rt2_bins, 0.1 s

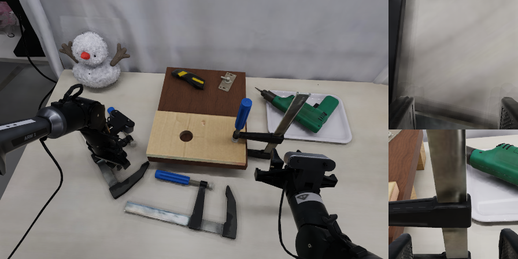R 355 -221 159, 91 4 -40, 3 -100 -3, 49. L 351 226 38, -4 0 -100, -54 -84 2, 51. Camera 90 -34 664, 53 6 -85, 11 -99 0

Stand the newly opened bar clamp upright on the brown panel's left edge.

0 129 128 129 128 127 128 128 133 138 128 128 132 169 127
